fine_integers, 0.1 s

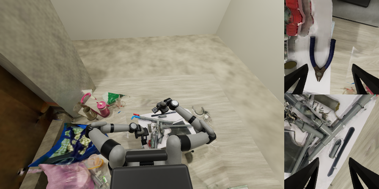R 433 -162 197, -4 13 -99, 87 49 3, 52. L 269 25 58, 1 0 -100, -21 98 0, 75. Camera -97 3 1147, 62 0 -79, -4 -100 -3
43290,-16192,19668,-15254,-26230,-1442,5190,26893,2535,5801,-3319,31178,-45,7531

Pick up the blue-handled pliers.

43462,-16052,20088,-15290,-26245,-1473,5252,26689,2138,5242,-2554,31247,-33,7564
